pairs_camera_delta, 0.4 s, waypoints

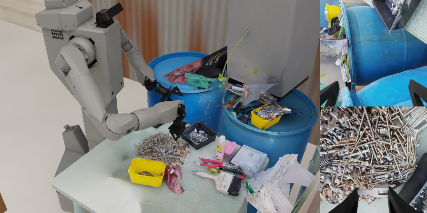R 102 184 1925, 0 83 56, 57 -46 68, 37. L 122 -42 2107, 87 49 -6, -35 69 64, 89. Camera 1317, 0 -83 -56

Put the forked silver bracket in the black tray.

R: position x=+84 y=-46 z=+38 rotation rx=+0.0 ry=-0.1 rz=+0.2 grip=-4
